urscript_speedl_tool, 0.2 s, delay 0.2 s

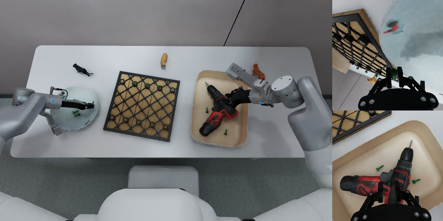R 258 737 302, -41 87 29, 58 0 82, 21. L -335 838 303, 63 76 18, -74 50 45, 11. Camera 909, 1 95 32, 100 -1 0

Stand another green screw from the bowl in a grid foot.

speedl(in_tool([0.000, 0.000, 0.000, 0.00, 0.00, 0.00]), a=5) # right
rq_move(183) # right
speedl(in_tool([0.004, -0.126, 0.048, 0.81, -0.62, -0.86]), a=5) # left
rq_move(225) # left
